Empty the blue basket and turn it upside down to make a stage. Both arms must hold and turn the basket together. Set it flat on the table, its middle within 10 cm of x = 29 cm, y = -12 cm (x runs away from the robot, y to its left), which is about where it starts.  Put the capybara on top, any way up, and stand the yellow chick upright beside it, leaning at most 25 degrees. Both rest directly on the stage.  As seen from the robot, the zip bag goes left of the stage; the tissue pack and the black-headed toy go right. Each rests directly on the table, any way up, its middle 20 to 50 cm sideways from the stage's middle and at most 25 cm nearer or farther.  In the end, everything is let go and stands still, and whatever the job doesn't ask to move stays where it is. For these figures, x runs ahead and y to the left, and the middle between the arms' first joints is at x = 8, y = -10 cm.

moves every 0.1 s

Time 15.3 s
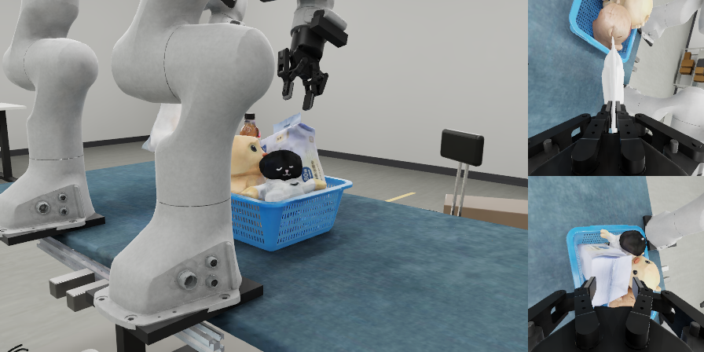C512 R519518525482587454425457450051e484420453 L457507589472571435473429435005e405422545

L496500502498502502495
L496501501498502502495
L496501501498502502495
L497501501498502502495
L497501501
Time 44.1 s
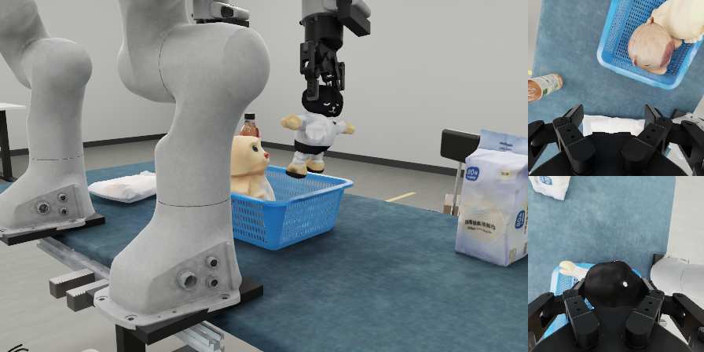C512 R531517491496594466445470422070e465418422 L469513560499600501459500409084e370421498

R559509512501485516490 L511505465
R559509512501485517490 L510506465499498500500
R557509512500486517490 L510506466
R555508511500486518490 L510506466
R553507512500486519490 L511506466498498499500
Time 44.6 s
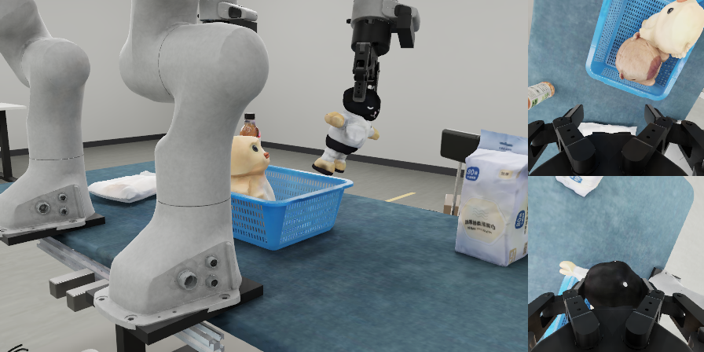C512 R550518493483593467468463413070e480417436 L474515548498600501459500409084e370422498

R553507512501486519490 L511506466498497499500
R554507512501486520490 L512506466499497499500
R555508511501486520490 L513506467
R555508511501486520490 L514506467
R552514512501486520490 L514506467498498500500
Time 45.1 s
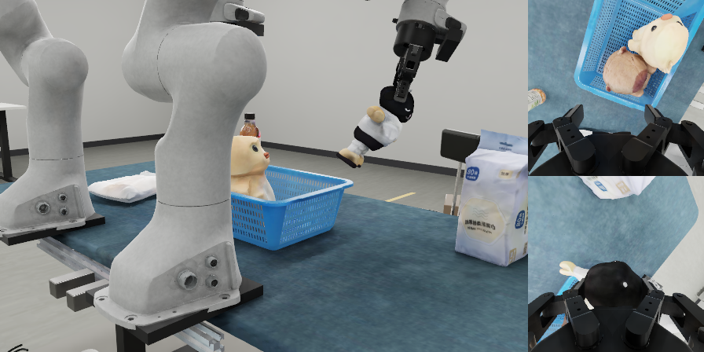C512 R566519495468588464494460408070e497422451 L478517537498600501461500408084e370422497

R548519512501486520490 L514505467
R539531512501485520490 L514505467
R532540512501485520490 L515505466
R525547512502485521490 L515505466
R522550511502485521490 L514505466499498499500
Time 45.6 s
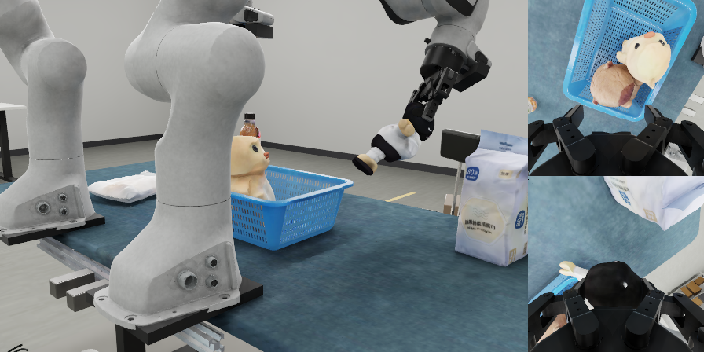C512 R576529497455579458521463409070e513434464 L482518527497600500461499408084e372421498

R520551511502486521490 L514506467
R520551511503486521490 L514506467498497500500
R520551511503486521490 L514508468498498500500
R521551510503486521490 L514509468
R521552510503486521490 L514512469
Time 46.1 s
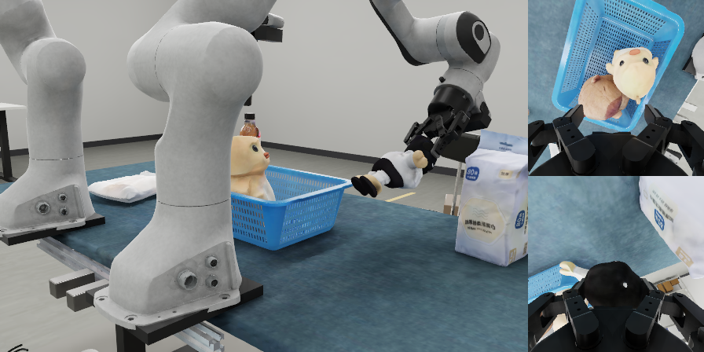C512 R580546500445567450546475415070e527452474 L487521516497600500462499407084e376420500

R522552508503485520490 L514515470
R523552507502485519490 L513516472
R523548505502487517490 L511516475
R521541505502490513490 L509513480
R519536503502493509490 L507511484
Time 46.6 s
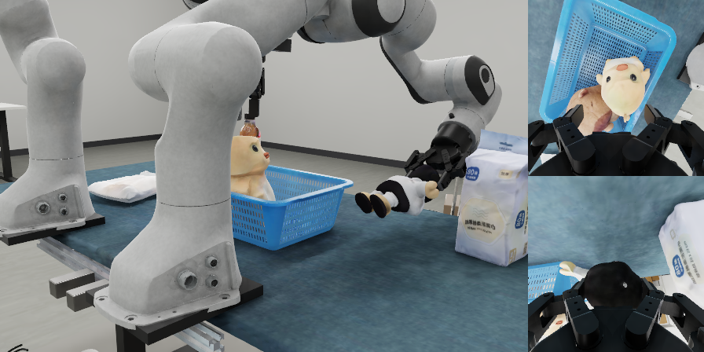C512 R583561503440555442564489424070e537476480 L491526508497600500462498407084e381419502

R517530502502495506490 L506508487
R516525500502496504490 L505506490
R514521499501497503490 L504505491
R512519498501497503490 L503504493
R511517498 L502503494
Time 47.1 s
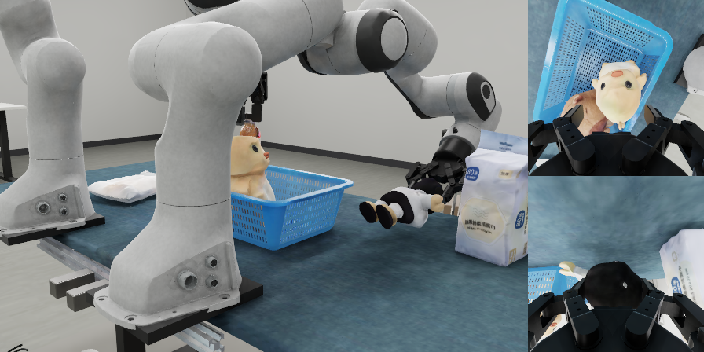C512 R585567504439551439568494427070e539489482 L492528506497600498463497407084e384419503

R510517497 L502503495
R509518497 L502503495
R509518496 L502504495
R508515496 L502503496
R508512495501500500515 L502503497
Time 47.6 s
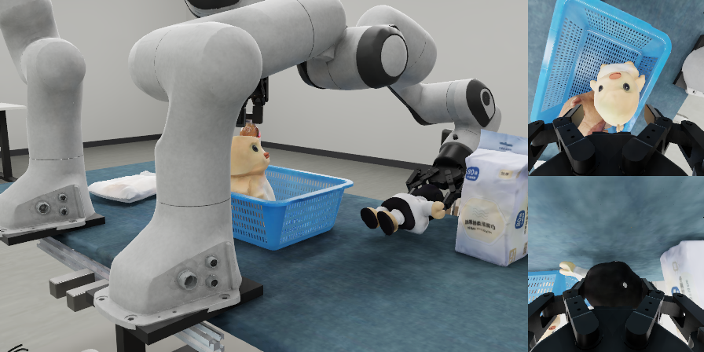C512 R585570505439551439569495427070e539495482 L493529504497600498463497407084e385418503

R507509495501500500515 L501502498
R507508495501500500515 L501501498
R507507495500500500510 L501501498
R507508495 L501501498
R507510495e503511496
